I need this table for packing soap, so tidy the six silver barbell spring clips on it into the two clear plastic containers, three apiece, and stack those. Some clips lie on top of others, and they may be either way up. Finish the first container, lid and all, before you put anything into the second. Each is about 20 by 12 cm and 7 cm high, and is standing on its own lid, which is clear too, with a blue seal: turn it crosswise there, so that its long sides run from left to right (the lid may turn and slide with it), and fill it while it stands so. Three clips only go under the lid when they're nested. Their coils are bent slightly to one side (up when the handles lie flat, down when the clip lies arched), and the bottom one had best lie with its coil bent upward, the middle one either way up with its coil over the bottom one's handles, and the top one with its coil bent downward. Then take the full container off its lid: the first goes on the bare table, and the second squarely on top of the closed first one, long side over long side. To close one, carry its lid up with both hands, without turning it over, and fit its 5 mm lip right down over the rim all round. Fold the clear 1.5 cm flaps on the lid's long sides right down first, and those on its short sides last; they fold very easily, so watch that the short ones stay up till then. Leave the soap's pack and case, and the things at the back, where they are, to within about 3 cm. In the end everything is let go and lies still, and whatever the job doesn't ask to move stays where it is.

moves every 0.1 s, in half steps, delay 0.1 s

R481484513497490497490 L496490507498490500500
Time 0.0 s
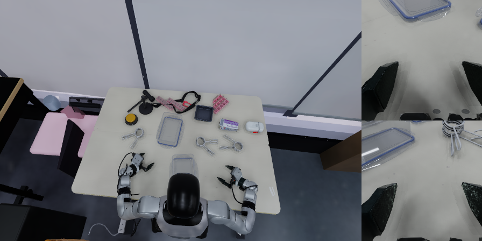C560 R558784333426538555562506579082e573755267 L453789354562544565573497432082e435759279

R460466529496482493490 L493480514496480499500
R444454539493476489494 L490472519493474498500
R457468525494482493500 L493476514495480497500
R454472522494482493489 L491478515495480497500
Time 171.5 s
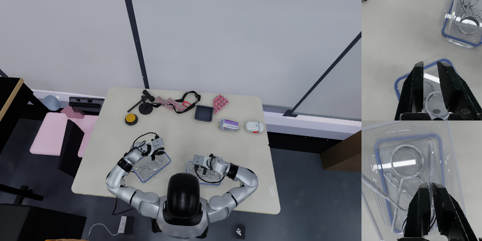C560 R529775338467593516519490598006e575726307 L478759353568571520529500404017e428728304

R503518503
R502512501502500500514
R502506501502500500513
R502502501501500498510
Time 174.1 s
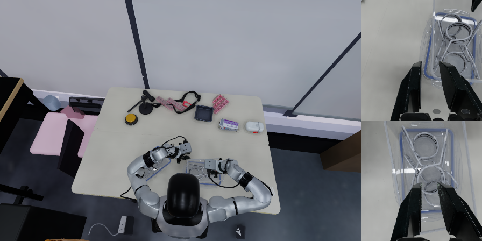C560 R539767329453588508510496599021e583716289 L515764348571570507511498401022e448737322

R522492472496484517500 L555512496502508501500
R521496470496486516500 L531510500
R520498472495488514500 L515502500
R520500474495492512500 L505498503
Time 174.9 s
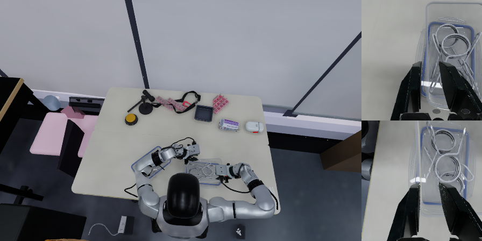C560 R547766322441581499496499600023e582710280 L524766347571570504507498400022e455738325

R516502481493496506500 L504498499
R514500484495498505500
R510500489
R504500493
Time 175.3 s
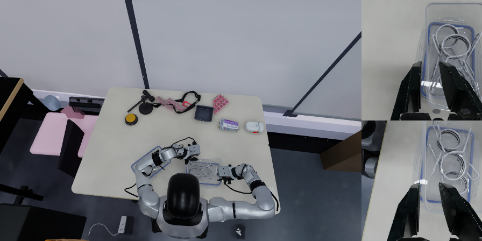C560 R548766320439579496493500600023e582710280 L524766347571570504506499400022e455738325

R501500496
R503502495
R503502495
hold
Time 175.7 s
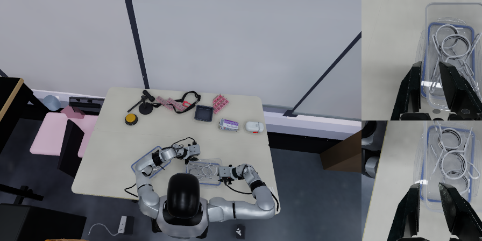C560 R549766319439579496493500600023e582709280 L524766347571570504506499400022e455738325

hold
hold
hold
R500518498 L500518502
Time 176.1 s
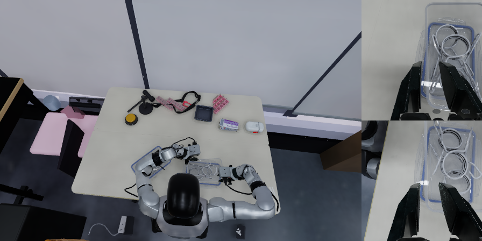C560 R549766319438579496494501600023e582710280 L524766347571570504506499400022e456738325

R501532496 L503532503499502502500
R501538498500502498500 L503540505
R501534498 L499538504
R500528500 L498532500
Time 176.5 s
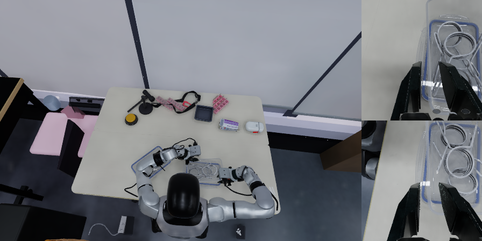C560 R549770318438578496496502600023e583711280 L525770348571571504505500400022e456739324

R502524500 L498526500
R502522501 L498520500
R500520500 L498520500
R500520500 L498522499
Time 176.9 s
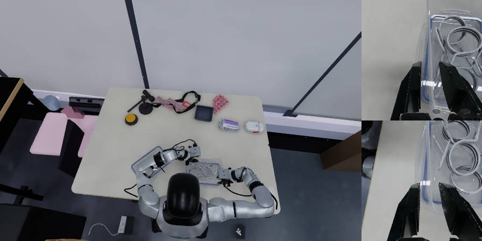C560 R549774318438578496496502600023e583713281 L525774348570571503505500400022e456741324

R500520500 L498522500
R500514500 L498516500
R500508500502498500476 L498510500498500500478
R500504500502498500476 L498506499498500500478
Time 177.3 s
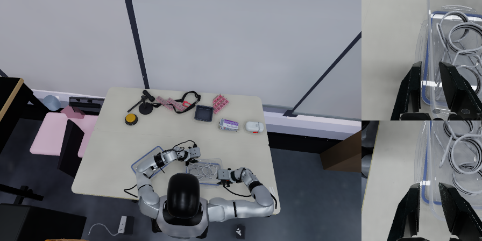C560 R549777318438578496496502600018e584715282 L525777348570571503505500400016e456742323

R498504500502498500488 L498506499498500500490
R499504496 L496506501
R499504496 L497506503
R500504498 L497504503
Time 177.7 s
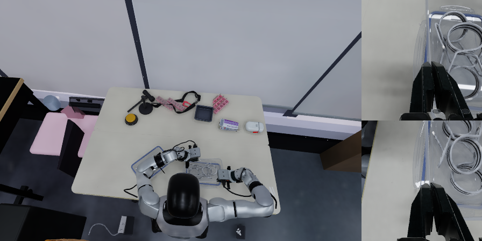C560 R549777319438578497496501600002e584715282 L525777347571571502504499400002e456742323

R500504498 L497504503
L496504501
L496504501
L496504501
L496504501
L496504501
L496504501
L496504501
L496504501
L496504501
L496504501
L496504501
L496504501
R500482498 L498482500
R500462498 L500462500
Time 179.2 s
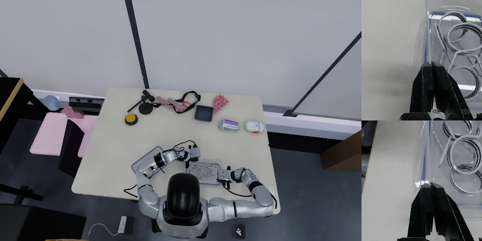C560 R549777319438579497496500600002e583714282 L525777347571570502504499400002e456742323

R496442499 L496440499
R493428504 L491426504
R484416504499496502499 L480412503501496498499
R479404505499494502499 L474402503501494498499
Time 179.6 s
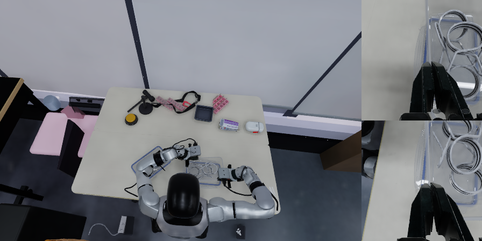C560 R548768319439579496495501600002e582710280 L524769347570571502504498400002e456738325

R463418509499490502499 L453414504501488498499
R450436513499486502499 L437432504500484498499
R453458510499486502499 L440454501500486498499
R450472513499486502499 L438468501501484498499
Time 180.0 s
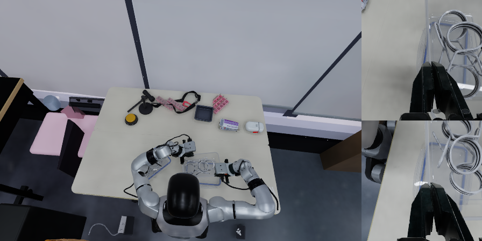C560 R542756321439579492488501599002e582709281 L516757348570572506511497401002e450733324

R444484514498484500499 L432480499503484497499
R444490516500482500499 L428484502504482499499
R446490516502482500499 L432482501506484499499
R442490517502482500499 L428482500505482497499
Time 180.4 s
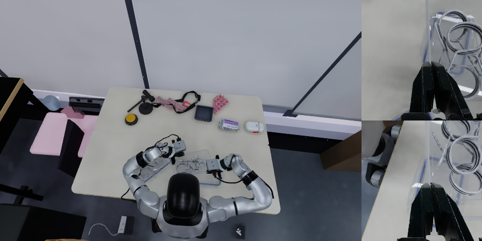C560 R531754324439578484477502597002e582716292 L502755347568572514523497403002e440732318

R445490518502484500499 L432484501505484497499
R445492518501482498499 L432484501505484497499
R443492519501482498499 L430484501506484499499e452474442
R445494518500484500499 L434484500506484499499e457472443
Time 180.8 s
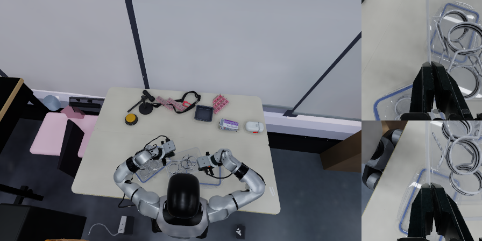C560 R521754327441578479468501595002e578720302 L490755347566572521533497406002e432731310

R445494518500484500499 L434484500505484497499
R441494521500482500499 L430486501505484497499
R443492521502484500499 L435480504505486497499
R444492523502484500499 L436478506507486496499
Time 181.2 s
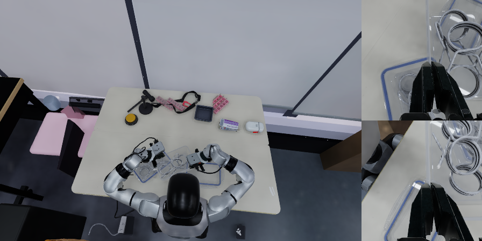C560 R510754329444577471457503590002e570723313 L477755346563573527543497410002e425727299

R438492524502484500499 L429480506507484496499
R441492521502484501499 L436478506508484498499
R442490525504484501499 L435474510510484498499
R439488526504482501499 L431474511512484497499
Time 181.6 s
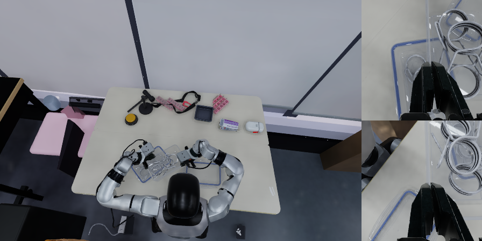C560 R499755332448577464448504585002e558723321 L464757345560573533553494416002e422723289

R438490524504484501499e434478525 L433472513513486501499
R448490524505488503499e442476517 L442472515515490500499
R457492517502490501499 L451478510511492501499
R460496512500492502499 L454486507508492500499
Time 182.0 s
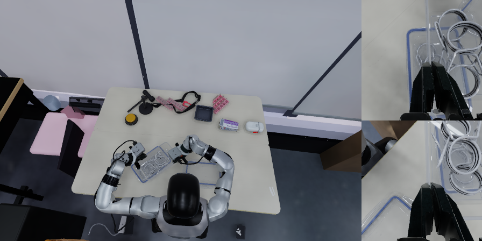C560 R489755336450578462441502580002e549722324 L454756345557572539560496420002e422724284

R468494510500494502499 L463484507509494502499
R479492507 L477484508508498500499
R485492506 L482488509506500500499
R486494503 L485490508
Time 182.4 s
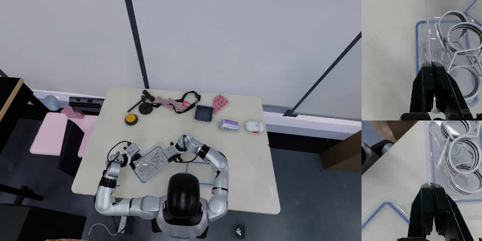C560 R484756337450577460438501579002e542722326 L448756346556572542563497422002e421726282

R484496504501496498499e480482501 L483494506
R484496504e480480501 L483496506
R484498504 L483498504
R486498502 L484498502502500500499
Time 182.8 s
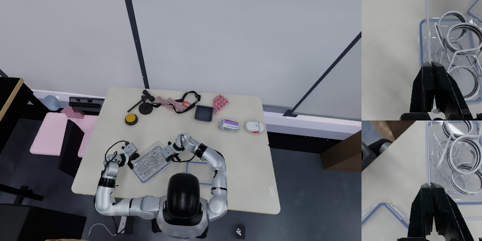C560 R481757338452578460437501578002e539720326 L445756346556571543563497422002e421726282

R490494502 L488494503
R496492501 L495492505
R500490502 L497490505
R500490500 L499490504
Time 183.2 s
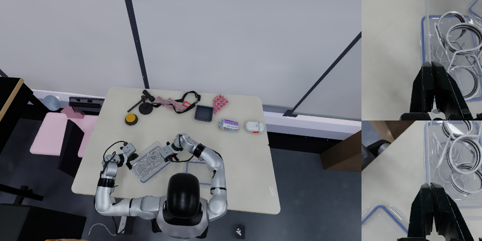C560 R480758338452578460437501578002e537721326 L443757346556571543563497423002e421727282

R500490500 L499490504
R500490500 L499490504
R500490500 L499490504
R500492500 L499492502
